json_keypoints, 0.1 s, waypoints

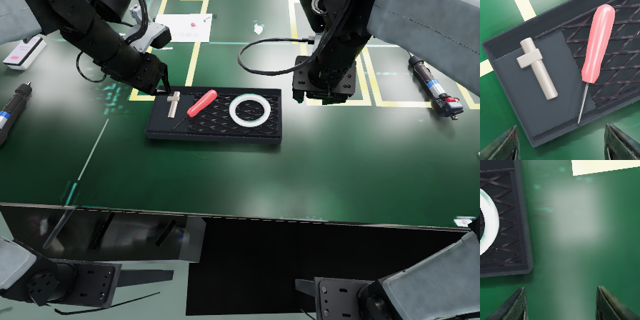R 375 -188 153, 26 -2 -97, -8 -100 0, 47. L 399 154 155, 33 -15 -93, -41 -91 0, 58. Camera 45 -69 521, 44 6 -90, 6 -100 -3
{"right": {"points": [343.5, -185.4, 269.1, 377.6, -154.4, 153.3, 372.0, -221.6, 153.3]}, "left": {"points": [360.1, 171.0, 267.3, 383.3, 118.2, 155.1, 415.3, 189.0, 155.3]}}

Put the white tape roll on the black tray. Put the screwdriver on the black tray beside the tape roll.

{"right": {"points": [338.9, -189.8, 281.8, 378.0, -157.9, 167.7, 372.3, -226.1, 167.2]}, "left": {"points": [352.8, 177.4, 279.5, 377.4, 124.6, 167.6, 409.0, 196.0, 168.1]}}
